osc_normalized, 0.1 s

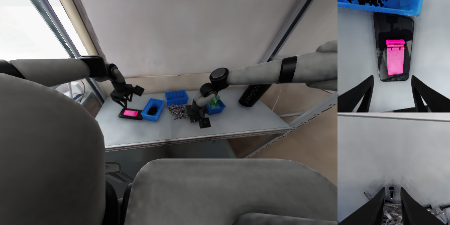R 400 -78 18, 1 0 -100, -16 99 -1, 22. L 463 290 90, 1 0 -100, -99 16 0, 54. Base. Camera 65 61 430, 69 0 -72, 0 -100 0

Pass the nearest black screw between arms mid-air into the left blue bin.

[0.000, 0.000, 0.000, 0.000, 0.000, 0.000, 0.47, 0.000, 0.000, 0.000, 0.000, 0.000, 0.000, -0.22, 0.000, 0.000, 0.000]
